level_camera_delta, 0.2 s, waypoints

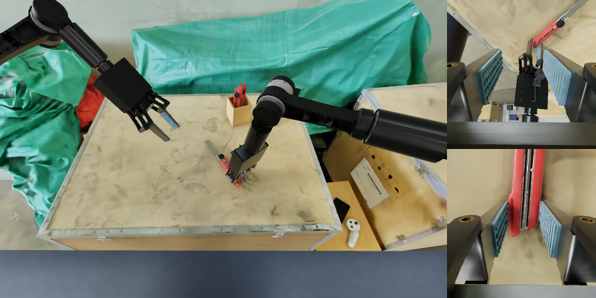R 53 643 369, -11 98 14, 79 0 61, 31. L -151 447 406, 59 77 -24, 38 0 93, 43. Base. Head 0 53. Camera 665, 0 79 61, 100 0 0

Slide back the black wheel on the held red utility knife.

R499481495502493502469 L515496495500499500501 B500500500
